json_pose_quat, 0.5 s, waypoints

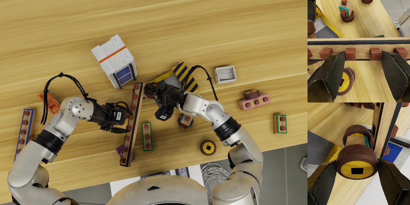R 315 -44 120, 48 55 -68, 25 66 71, 51. L 232 47 134, -25 -66 -71, -94 34 1, 45. Camera 126 -11 894, 19 -4 -98, -18 -98 0
{"right": {"position": [0.315, -0.044, 0.120], "rotation": [0.188, 0.212, 0.893, 0.351], "gripper": 0.051}, "left": {"position": [0.232, 0.047, 0.134], "rotation": [0.313, 0.530, -0.758, 0.216], "gripper": 0.045}}

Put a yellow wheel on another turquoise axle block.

{"right": {"position": [0.321, -0.031, 0.137], "rotation": [0.195, 0.205, 0.885, 0.370], "gripper": 0.011}, "left": {"position": [0.223, 0.044, 0.130], "rotation": [0.327, 0.523, -0.758, 0.210], "gripper": 0.000}}
